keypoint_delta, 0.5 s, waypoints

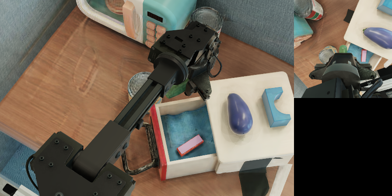R 66 707 364, -4 100 7, 52 8 -85, 18. Camera 853, 0 90 43, 100 0 0

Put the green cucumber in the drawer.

R498519468512502470498497505
